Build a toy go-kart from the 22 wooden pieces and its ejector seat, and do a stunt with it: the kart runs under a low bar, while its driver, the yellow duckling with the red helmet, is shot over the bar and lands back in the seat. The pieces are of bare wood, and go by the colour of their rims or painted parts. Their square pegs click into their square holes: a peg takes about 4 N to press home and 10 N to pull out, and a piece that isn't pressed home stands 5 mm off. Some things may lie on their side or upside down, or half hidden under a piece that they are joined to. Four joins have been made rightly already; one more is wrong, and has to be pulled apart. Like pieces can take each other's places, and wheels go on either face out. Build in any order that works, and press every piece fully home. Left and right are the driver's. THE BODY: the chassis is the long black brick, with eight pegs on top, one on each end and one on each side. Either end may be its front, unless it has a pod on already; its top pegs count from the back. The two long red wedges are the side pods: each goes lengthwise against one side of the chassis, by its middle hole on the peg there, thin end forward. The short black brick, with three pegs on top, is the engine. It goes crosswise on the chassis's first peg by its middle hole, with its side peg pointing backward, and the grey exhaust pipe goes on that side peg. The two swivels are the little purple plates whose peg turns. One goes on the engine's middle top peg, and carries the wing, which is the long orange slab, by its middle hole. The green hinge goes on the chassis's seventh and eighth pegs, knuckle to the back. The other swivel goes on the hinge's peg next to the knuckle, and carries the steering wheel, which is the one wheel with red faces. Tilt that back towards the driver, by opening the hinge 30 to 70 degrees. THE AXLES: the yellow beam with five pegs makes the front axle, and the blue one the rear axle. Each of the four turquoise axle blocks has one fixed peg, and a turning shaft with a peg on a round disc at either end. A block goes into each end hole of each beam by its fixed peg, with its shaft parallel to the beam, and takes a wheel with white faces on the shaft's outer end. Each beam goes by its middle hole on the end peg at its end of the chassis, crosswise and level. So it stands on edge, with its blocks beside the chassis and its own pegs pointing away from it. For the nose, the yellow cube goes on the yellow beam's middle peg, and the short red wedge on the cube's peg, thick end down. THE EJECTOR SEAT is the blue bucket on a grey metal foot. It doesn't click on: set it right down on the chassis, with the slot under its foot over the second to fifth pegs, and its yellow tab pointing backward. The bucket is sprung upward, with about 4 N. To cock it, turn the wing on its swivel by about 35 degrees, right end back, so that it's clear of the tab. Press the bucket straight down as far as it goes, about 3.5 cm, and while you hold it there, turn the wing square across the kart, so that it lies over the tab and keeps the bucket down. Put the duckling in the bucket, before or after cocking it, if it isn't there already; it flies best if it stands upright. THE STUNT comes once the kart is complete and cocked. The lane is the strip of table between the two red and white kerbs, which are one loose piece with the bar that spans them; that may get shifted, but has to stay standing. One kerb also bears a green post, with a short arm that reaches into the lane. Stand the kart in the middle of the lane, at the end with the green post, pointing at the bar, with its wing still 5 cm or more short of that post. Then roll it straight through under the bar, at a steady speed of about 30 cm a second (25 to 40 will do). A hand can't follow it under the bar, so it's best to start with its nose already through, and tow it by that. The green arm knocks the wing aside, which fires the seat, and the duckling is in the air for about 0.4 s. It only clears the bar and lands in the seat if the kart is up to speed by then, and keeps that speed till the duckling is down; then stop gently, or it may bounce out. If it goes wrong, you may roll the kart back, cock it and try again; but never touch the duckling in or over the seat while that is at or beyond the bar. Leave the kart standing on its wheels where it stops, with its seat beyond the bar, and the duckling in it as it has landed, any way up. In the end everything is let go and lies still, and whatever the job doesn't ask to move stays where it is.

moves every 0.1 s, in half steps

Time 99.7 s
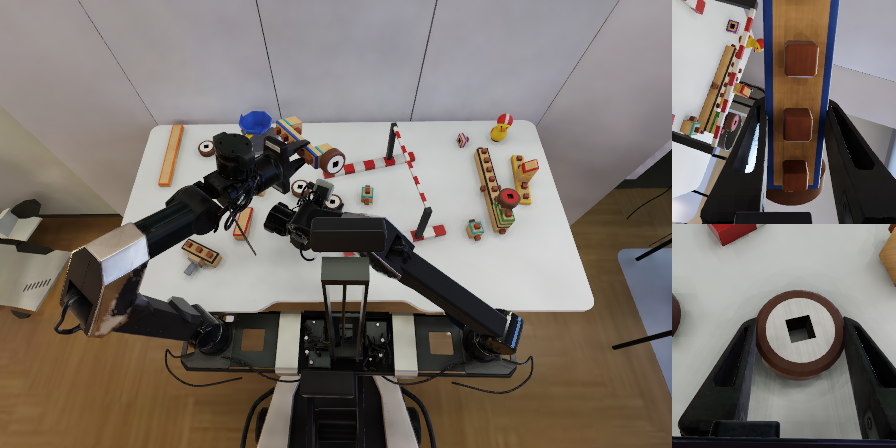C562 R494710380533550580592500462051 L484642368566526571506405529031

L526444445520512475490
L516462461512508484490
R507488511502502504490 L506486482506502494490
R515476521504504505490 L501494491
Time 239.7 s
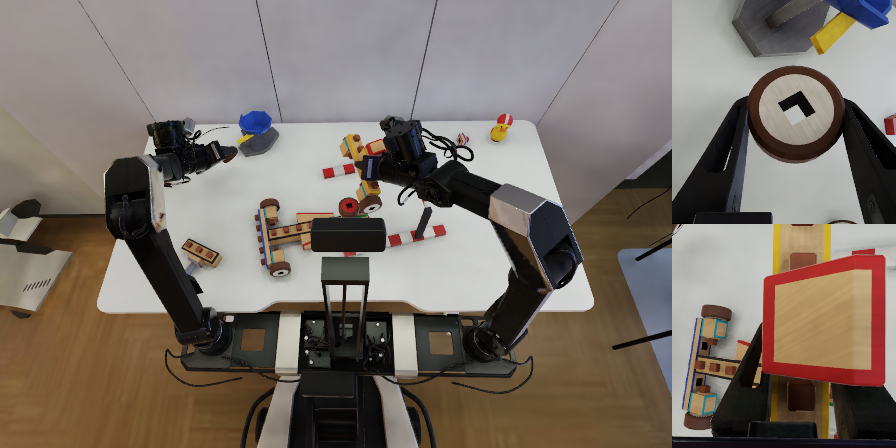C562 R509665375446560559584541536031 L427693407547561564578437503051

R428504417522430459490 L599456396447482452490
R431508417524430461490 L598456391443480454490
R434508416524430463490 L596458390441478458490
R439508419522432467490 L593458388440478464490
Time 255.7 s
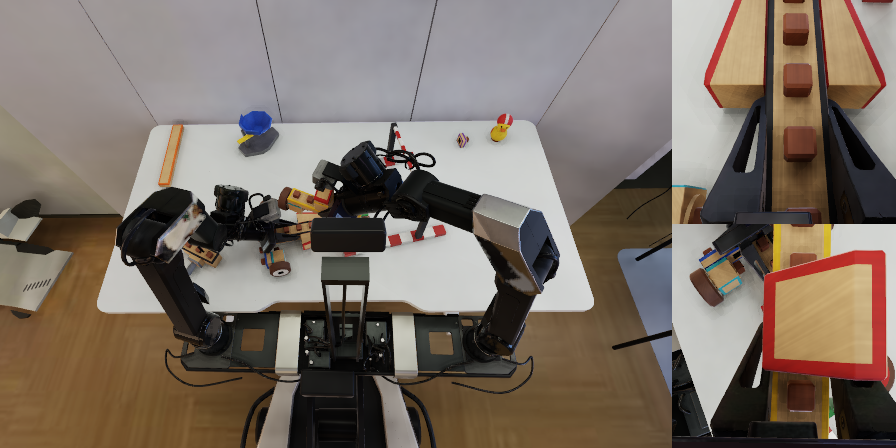C562 R490666349434569528542503591031 L471707355584550518521500402031

R560462517461548537490
R577454520457554544490
R579452519454554549490
R585452518451552550490
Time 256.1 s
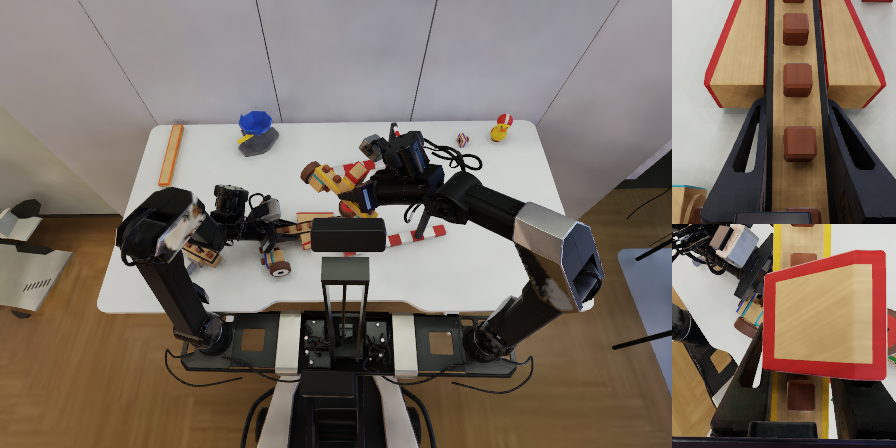C562 R502656353424555534562547562031 L471707355584550518521500402031

R586452516450550552490
R589450516449546554490 L496490500
R591450512450544556490 L489480498
R589452511452540553490 L479448497499498497490
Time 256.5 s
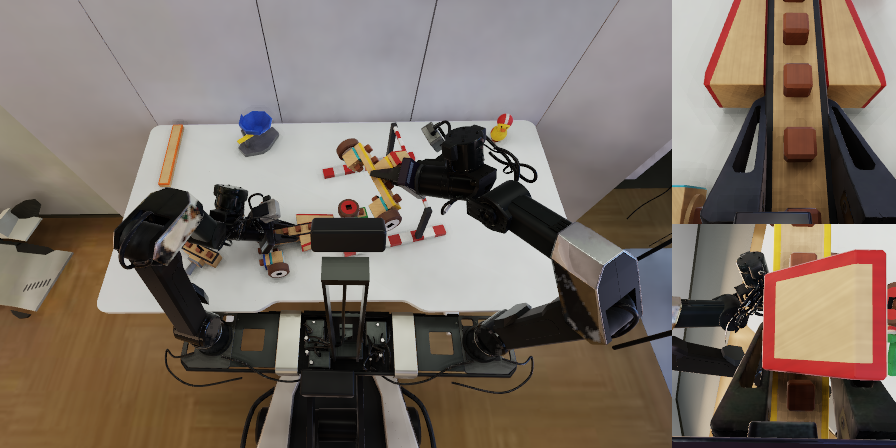C562 R518646355417538541548586518031 L470706353584552515520496402031

R584456508453536551490 L472418497502496497490
R563470507467526536490 L494374506509492489490
R544484505479516523490 L519344511516490481490
R521496501489508510490 L533336496519492476490
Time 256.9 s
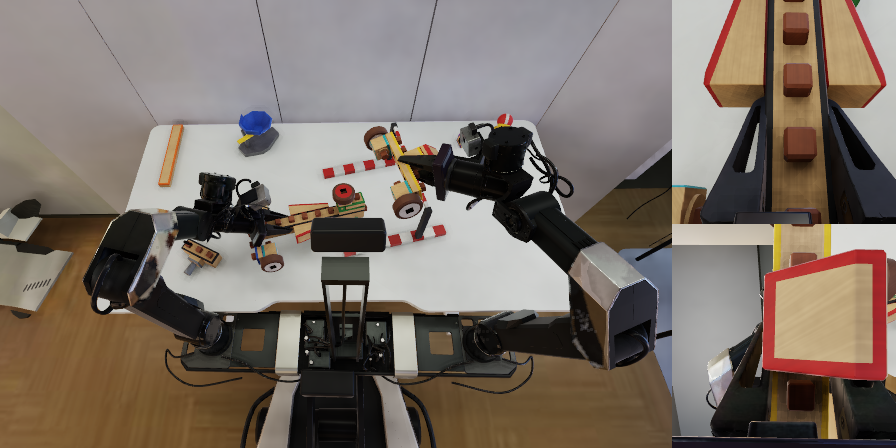C562 R528639356416527547527596493031 L470688352586549518525491404031

R511502502 L532338477516494477490
R504504500 L525342462514496476490
R504506500 L520342454514498473490
R503506502 L528356454513498475490
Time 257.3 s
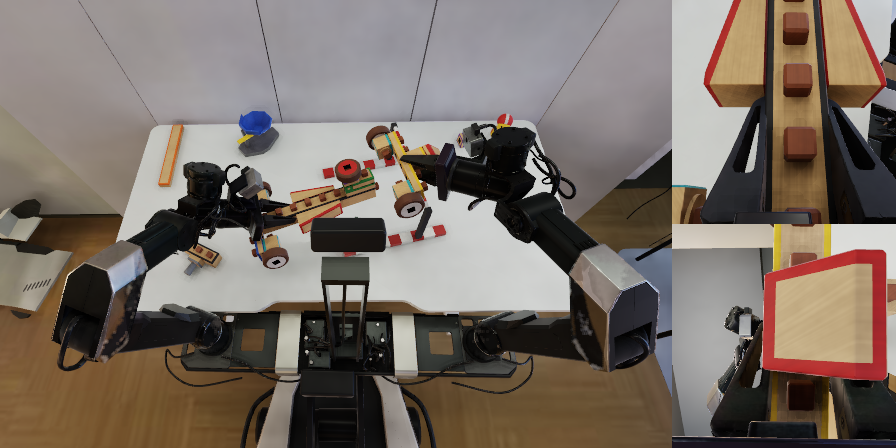C562 R529639356416526547526596493031 L475664344590538521528485405031

R502506501 L535368458513500478490
R502504501 L539408477514502485490
L539442498515502490490
L524466507510500494490
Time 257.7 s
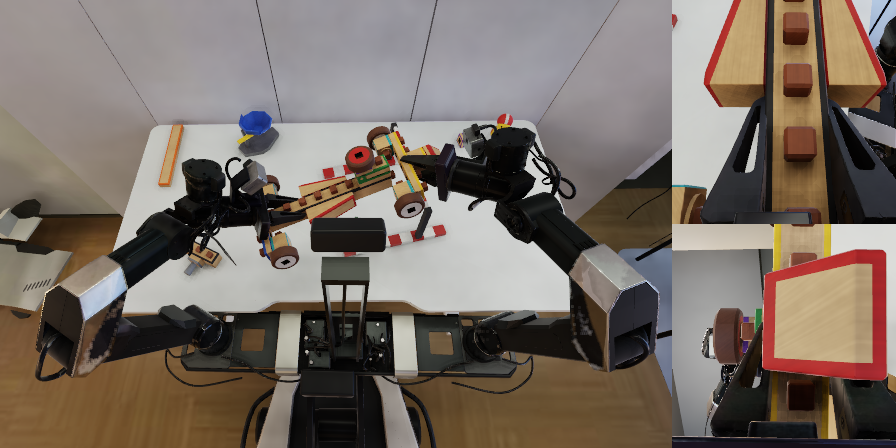C562 R529639356416527547526596492031 L481653340592532522527486405031

L510474506509500493490
L501472505509498493490
L501472505509500493490
L501472505509500493490
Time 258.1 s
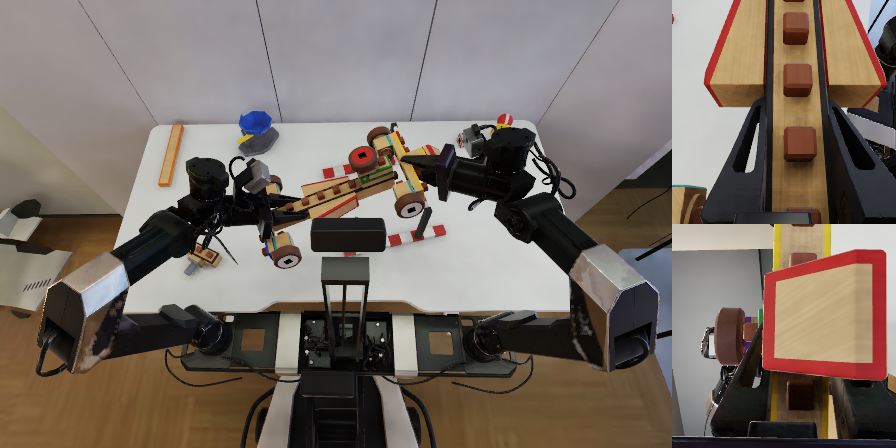C562 R529640356416527547526596492031 L482653340592533521527485405031

L501472505509498493490
L500478504508498495490
L499486502505500496490
L500490500
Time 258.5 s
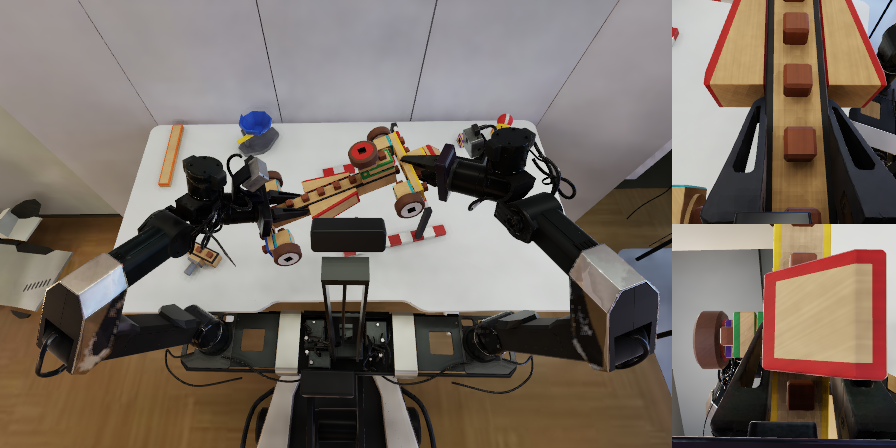C562 R529640356416527547526596492031 L482650341593529522526488404031

L499496502
hold
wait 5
L502502501497500501490
L504500505493502500490
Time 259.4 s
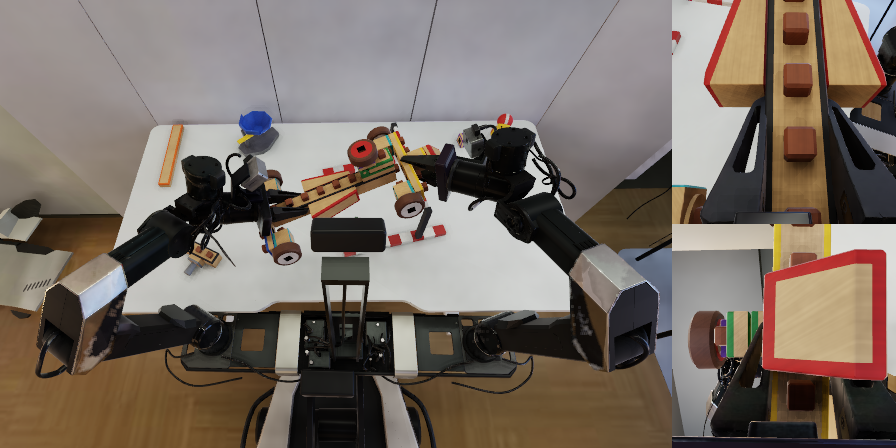C562 R529640356416527547526596492031 L482650341593529522526488404031

L507500504
L510500506
L509502505
L510500503
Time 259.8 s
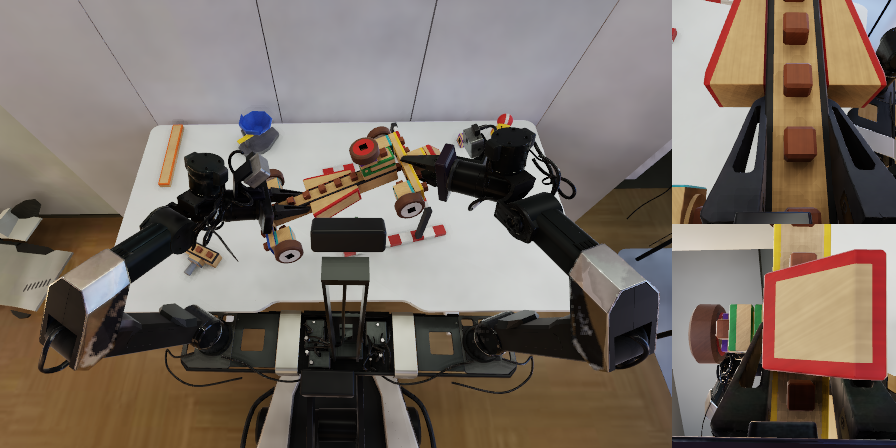C562 R529640356416527547526596492031 L483650342593530521526486405031

L508498502
L506498501
L504498500
L504498500
L504498500
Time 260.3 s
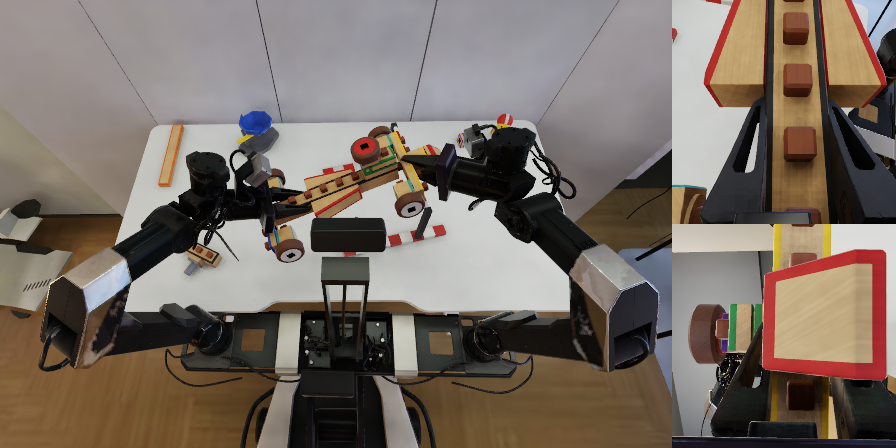C562 R529640357417527548527596492031 L484650342593530521526485405031

L503498499
hold
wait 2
L502494492
L502488485
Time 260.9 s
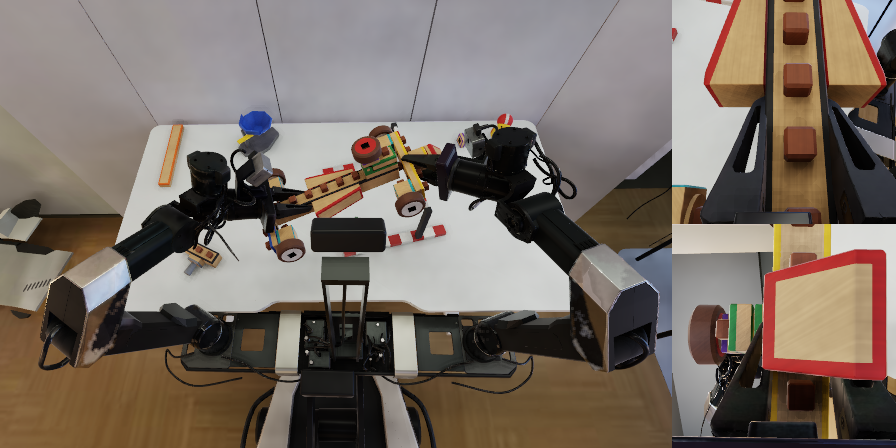C562 R530640357417527548527596492031 L484649342593530522527485405031

L503488483
L502488480
L502490485
L503490488
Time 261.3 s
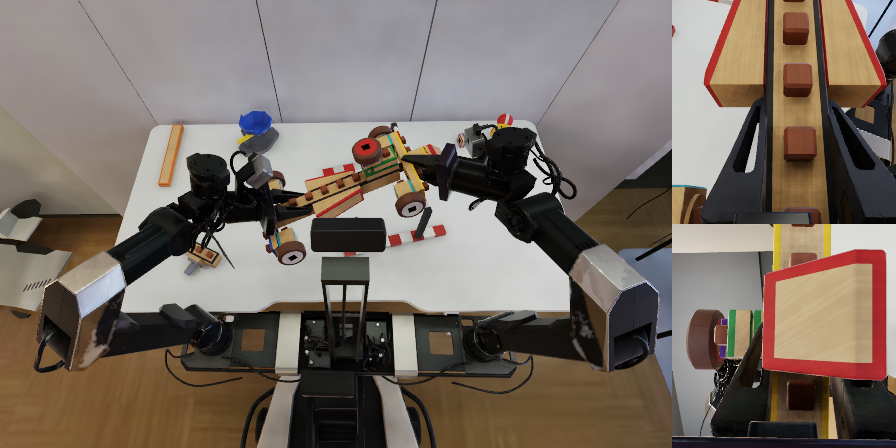C562 R529640357417527548526596492031 L484649341593531522528484405031

L503490490
L505490491
L505492491
L504492493504504498490
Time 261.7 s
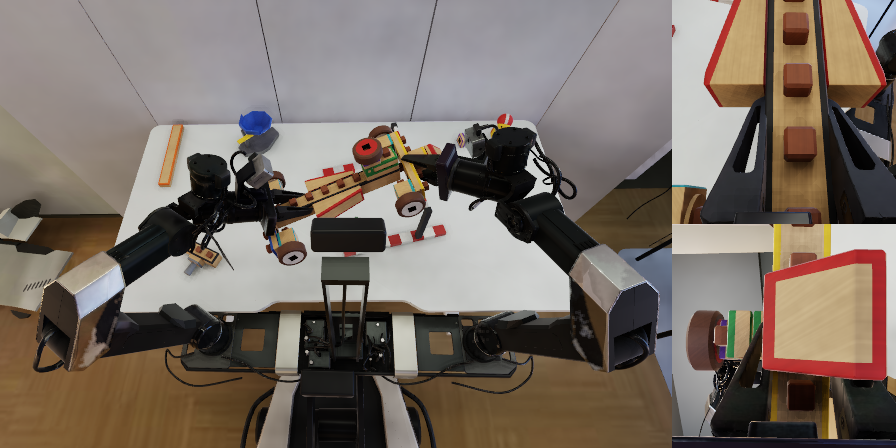C562 R530640357417527549527596492031 L484649340592531522528484405031

L502492492504504498490
L502492492504504498490
L504492493504504498490
L504492493
L503494495
L503494495
L494500499
L486504501
L484508504
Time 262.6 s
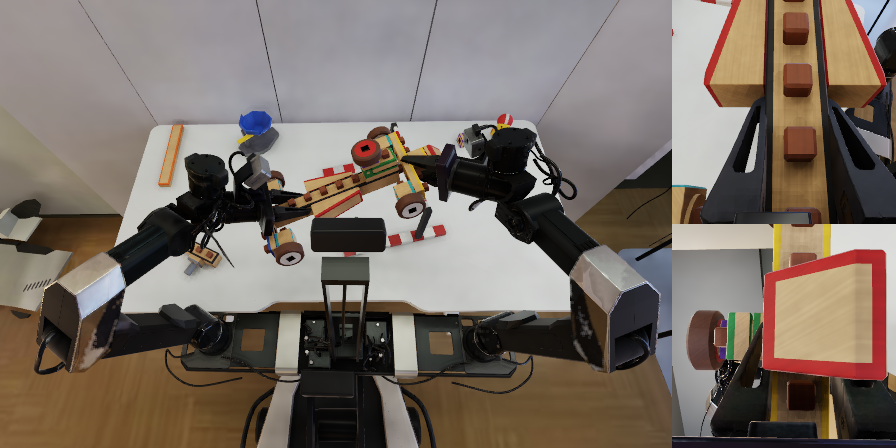C562 R529639356416527547526596492031 L484648340594529520525485404031

L483508506
L480516514
L479520515498494503490
L488514512501492503490
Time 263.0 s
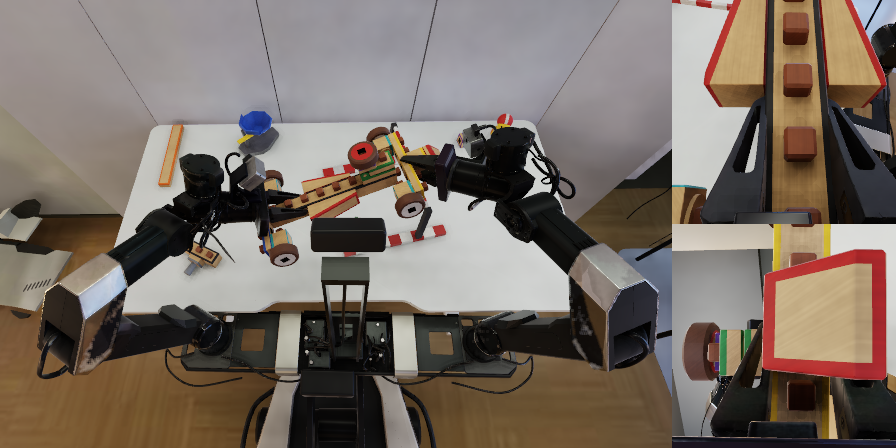C562 R529640357416527547527596492031 L482649340594528518522487403031

L499508509501490503490
L501506505501492503490
L499506502
L494510506498494503490
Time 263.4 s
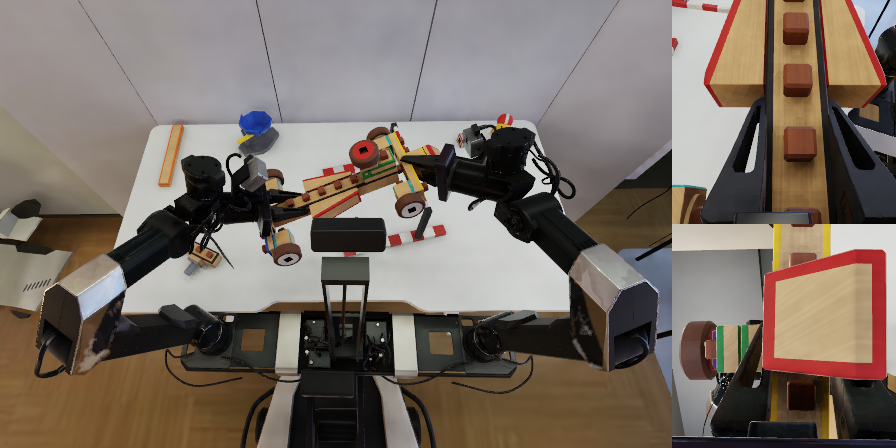C562 R529640357416527547526596492031 L483648340594528521525490404031

L493510508496494502490
L493510508496496502490
L494508506
L495506504
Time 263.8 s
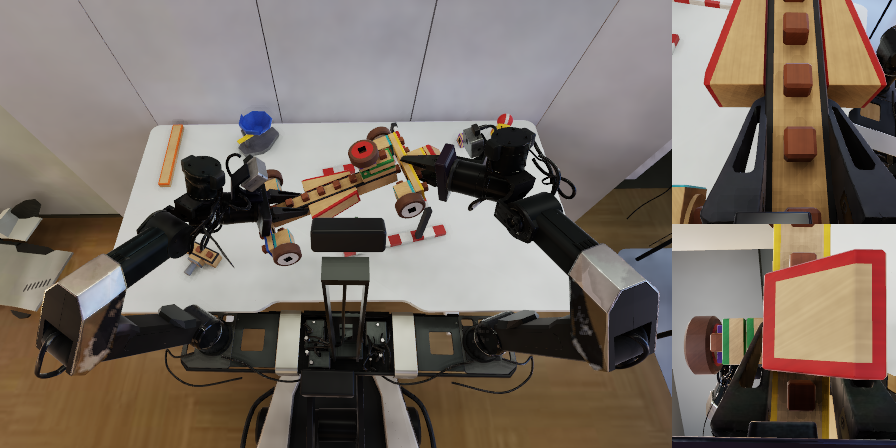C562 R529640357416527547526596492031 L482649341593528522526489404031

L498504503
L499502502
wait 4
L503502502496500500490
L507502504494500499490
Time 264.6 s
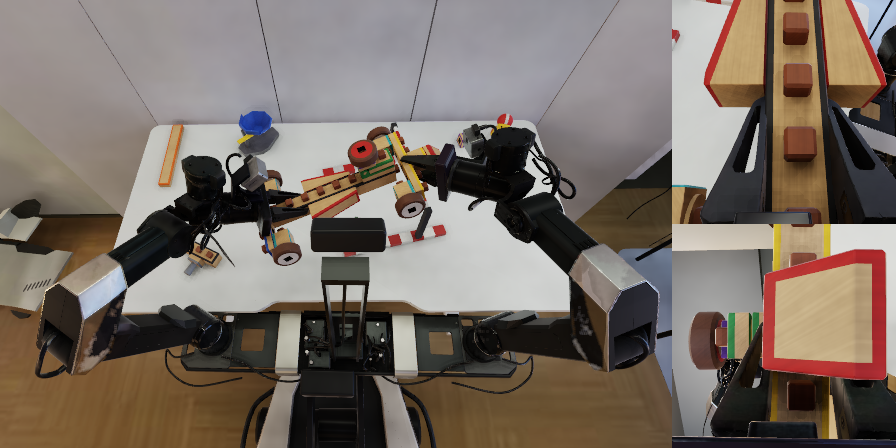C562 R529640357416527547526596492031 L482650341593529522527487404031

L509500505
L510496503
L510492503
L511492502
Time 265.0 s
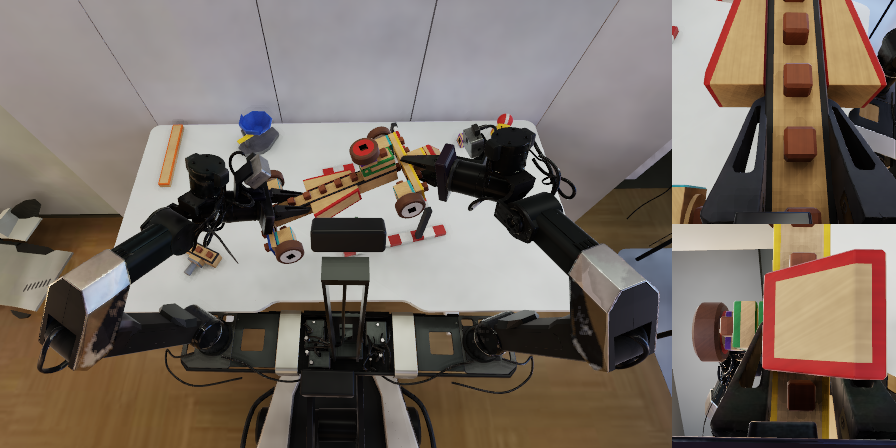C562 R529640357416527548526596492031 L483650342593530522527485405031

L509494501
L505494499
L504494498
L504494498
L504494498
L504494498
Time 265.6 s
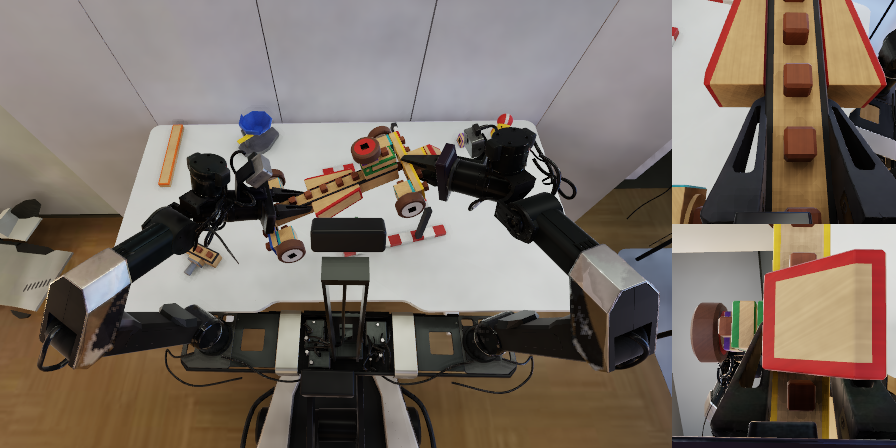C562 R529640357417527548527596492031 L484650342593530522527485405031

L503496499
L503496499
L501496498
L495498497
L489500496
L484502495
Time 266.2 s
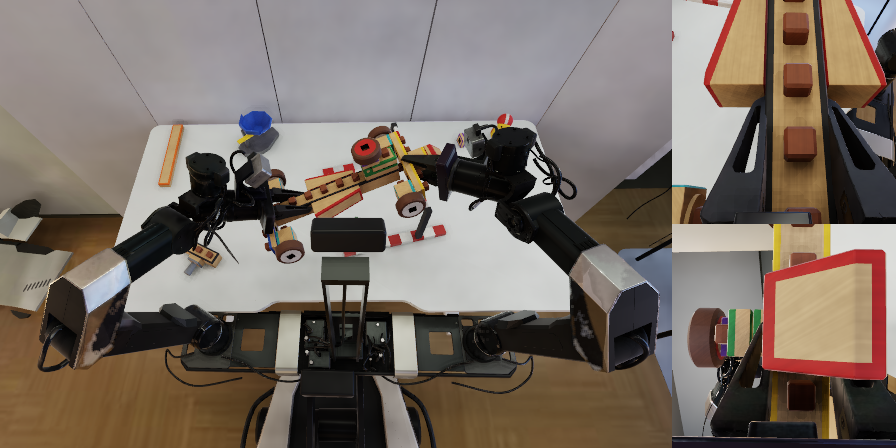C562 R529639357416527548526596492031 L484649341594528520525486404031

L480506498
L478512501
L484512500496496502490
L492512502496496502490
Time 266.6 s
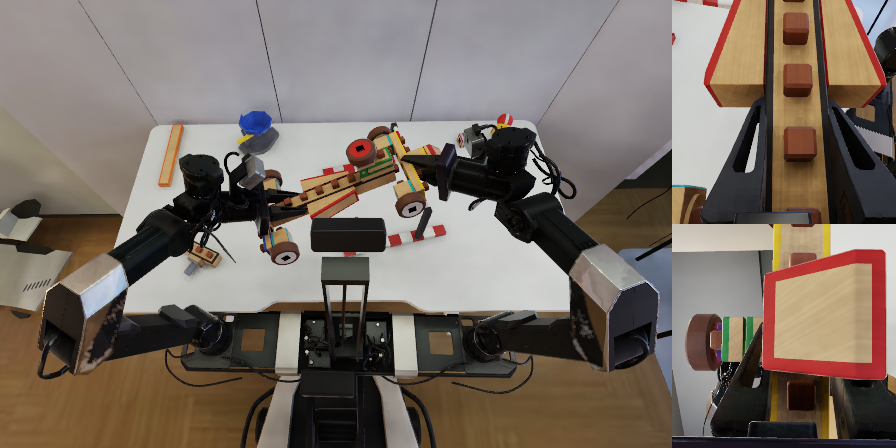C562 R529640357416527548526596492031 L482649341594528520525486404031

L499510502
L499510502
L499510502
L496510502
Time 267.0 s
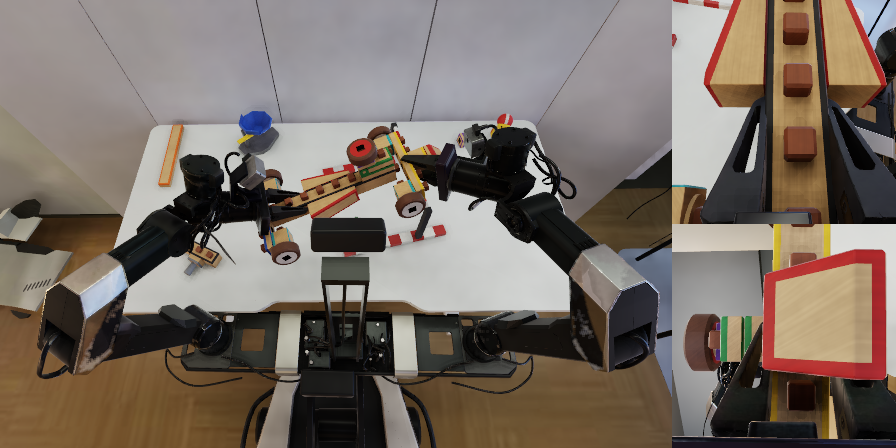C562 R529640357416527548526596492031 L482649341594528521525487404031

L495510504
L495510504
L495510504
L496510502
L497508501
L497506501
hold
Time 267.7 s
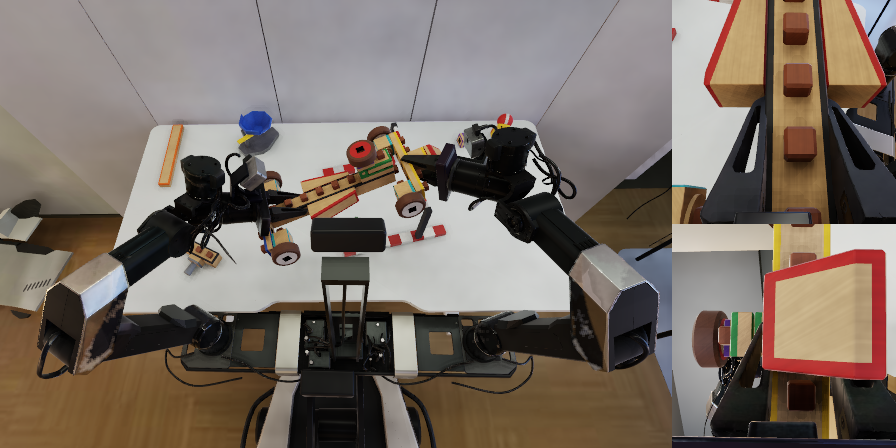C562 R529640357416527548526596492031 L482650341593529521526486404031

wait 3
L502498501
L503498502
L506498501
L510496503
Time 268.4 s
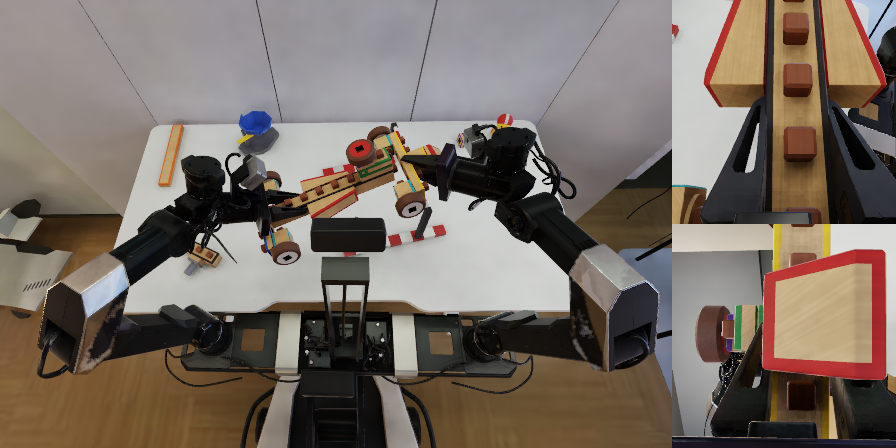C562 R529640357416527548526596492031 L482651342593529522527485405031

L508494502
L506494501
L504494500
L503496499
L503496499
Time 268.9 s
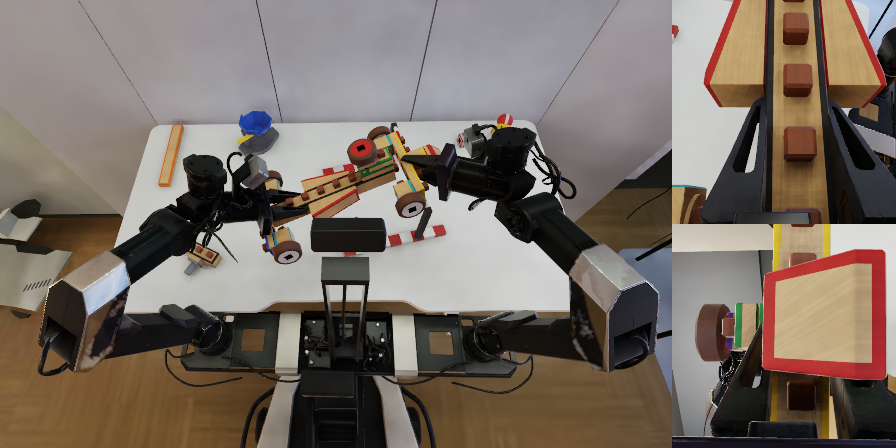C562 R529640357416527548526596492031 L482651342593529522527485405031

L503496499
L503496499
L503496499
hold
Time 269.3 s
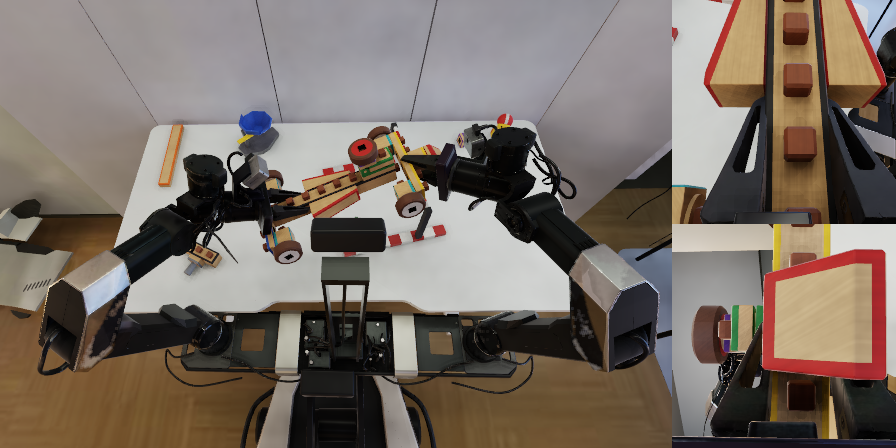C562 R529640357416527548526596492031 L483650342593529522526486405031

hold
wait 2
L496502502500504500490
L492502505500508500490
L493504508
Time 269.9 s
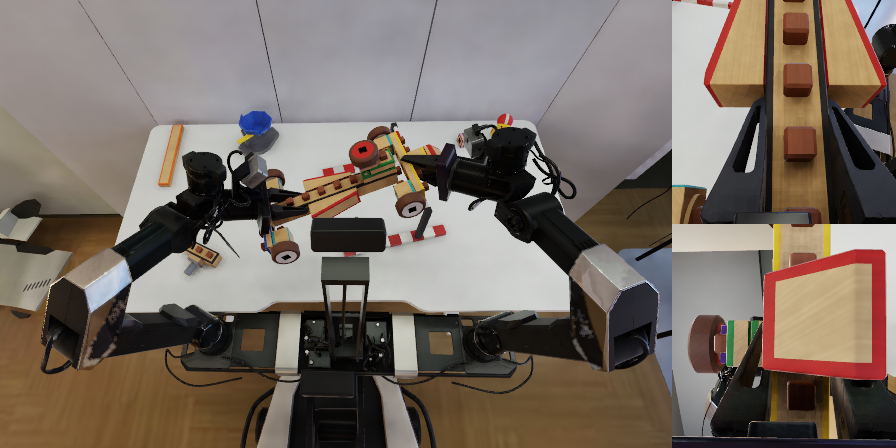C562 R529640357416527548526596492031 L482650341594528518522486404031

L499506509
L501504503
hold
hold
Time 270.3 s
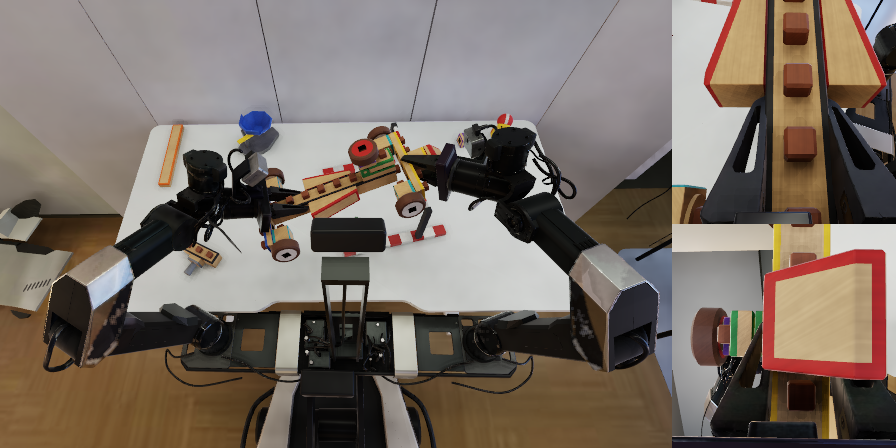C562 R529640357416527548526596492031 L482650342594529518523486404031

hold
L504504500499500495490
L510506499499498490490
L511512497501500491490
L508512495
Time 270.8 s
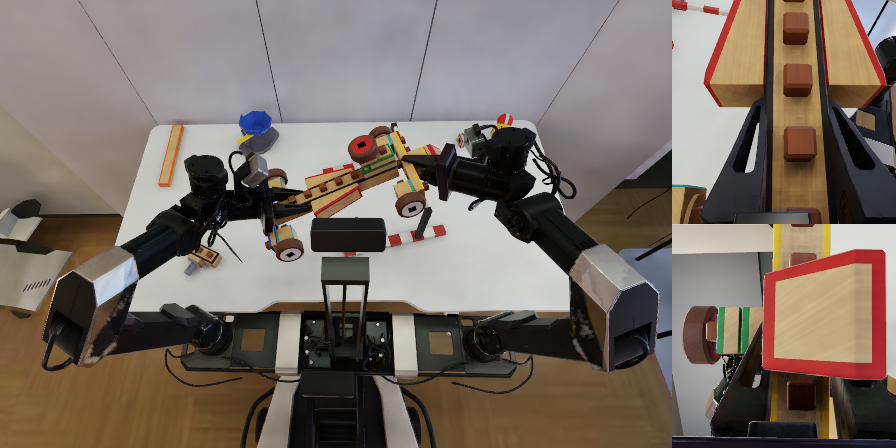C562 R529640357417527548527596492031 L484650343595523520523485404031

L509506496
L509502496
R498500496 L511502497
R496500495 L509502496
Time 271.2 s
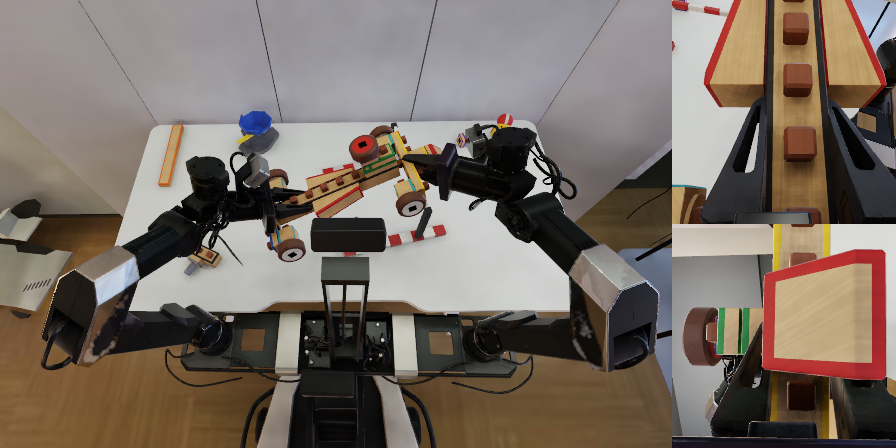C562 R530640357417527549527596491031 L484651343595523520524485404031

R496498495 L508500495
R494496494 L508500495
R494496494 L508500495
R494496494 L505500496
R494496494 L505500496
R494496494 L505500496
R494496494 L505500496
R494496494 L499502495
R494496494 L492504493
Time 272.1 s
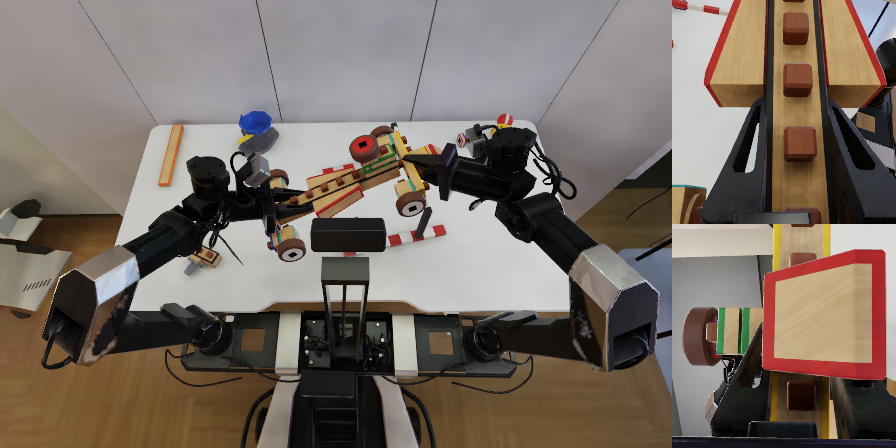C562 R530640357417528549527596491031 L484651343595523520524484404031

R494496494 L490506494
R498496496 L487508495
R500498500 L485508494
R502498501 L488506497
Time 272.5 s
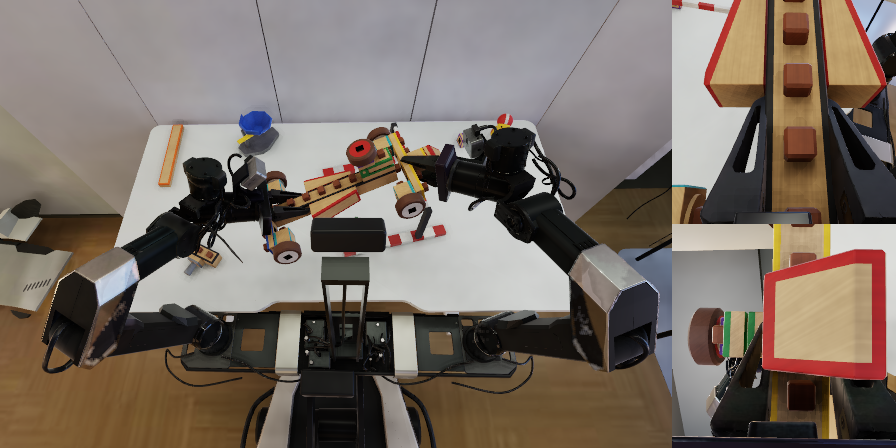C562 R529640356416527547527596492031 L483652342596523518522484404031

L497504498
L503502499
hold
hold
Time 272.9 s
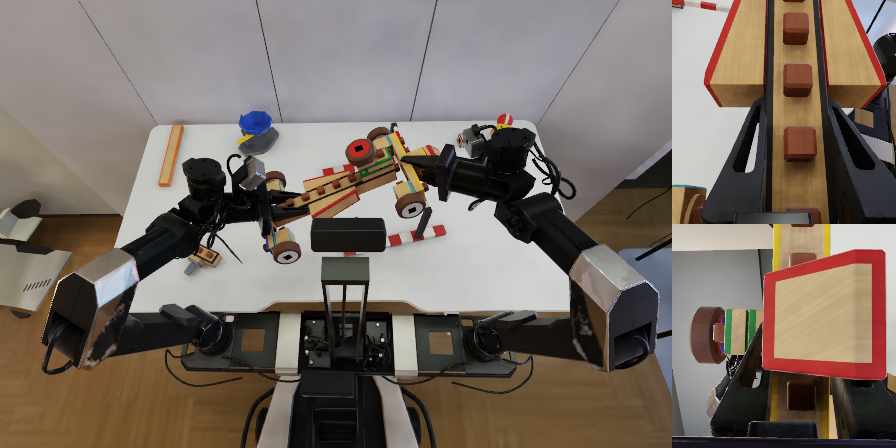C562 R529640356416527547527596492031 L483652342595523519522485404031

hold
hold
L505500499
L513500498
L513498498
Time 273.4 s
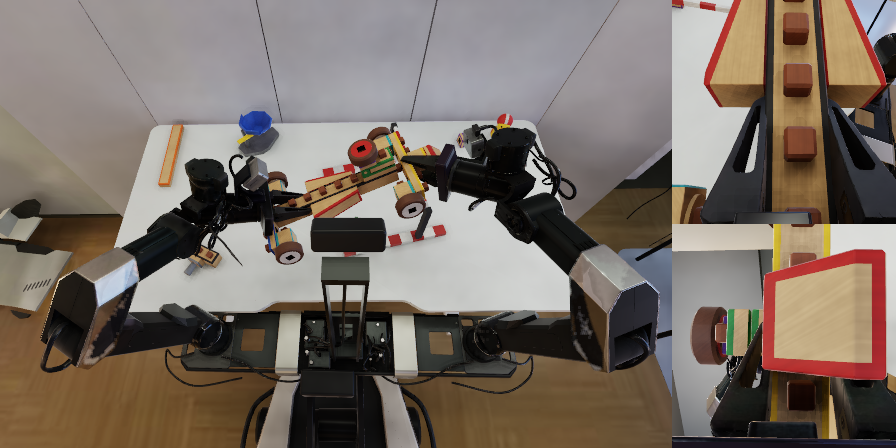C562 R529640357416527548527596492031 L484652342595524519523485404031

L510496499
L509496501
L509494501
L509494501
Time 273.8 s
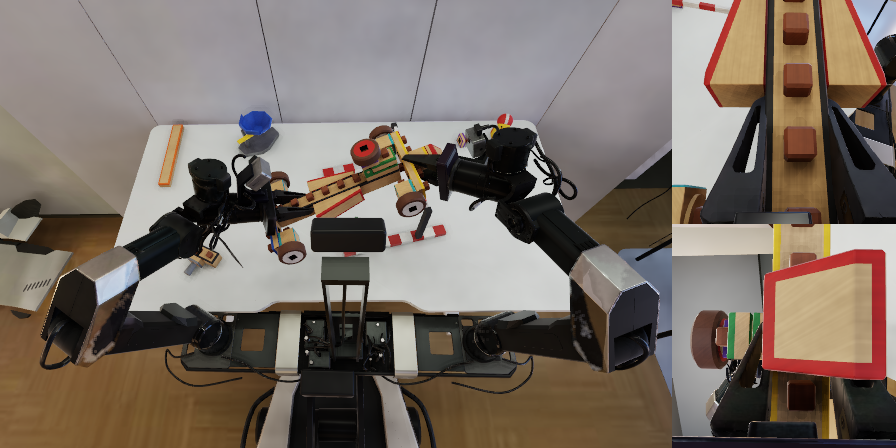C562 R530640357417527549527596492031 L485652342595524519523484404031

R495500497 L507496500
R495500497 L507496500
R493500496 L505496499
R493500496 L505494499
R494502494 L505496499
R494502494 L505496499
R493502496 L505496499
R493502496 L505496499
R494502494 L497498498
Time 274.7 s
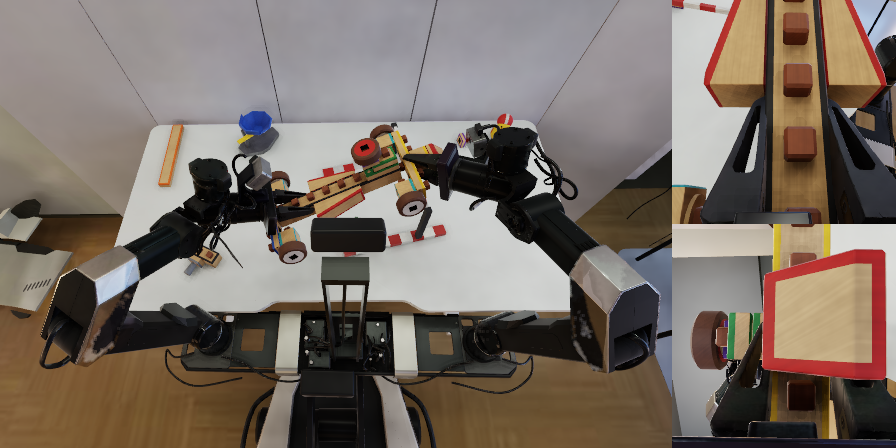C562 R530639357417527550527596492031 L485652342595524519523484404031

R494502494 L488500497
R493502496 L488502497
L488502497
L486504496
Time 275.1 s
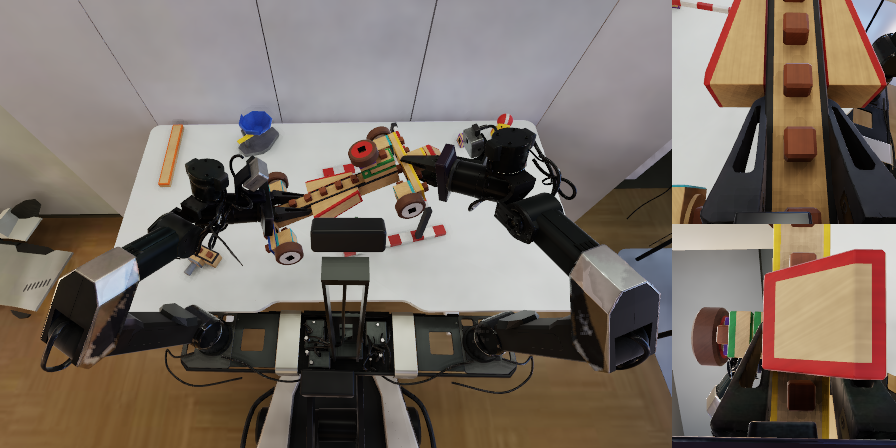C562 R529639356416527547526596492031 L483652342596523518522484404031

R502502504 L488504497
R503502502 L492492498502494508490
R503502502 L496480495505490515490
R503500502 L500474493507496509490
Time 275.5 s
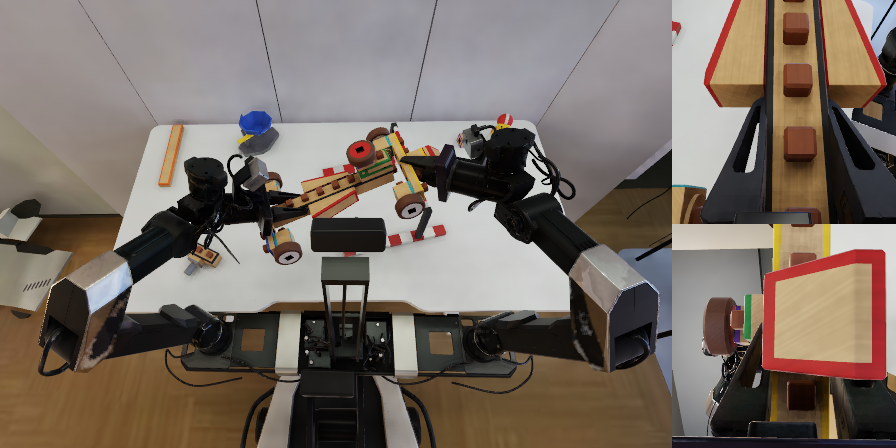C562 R529640356416527547527596492031 L482651342593529523528487405031

L502478489506502501490
L500492496
L499498497
L498496499
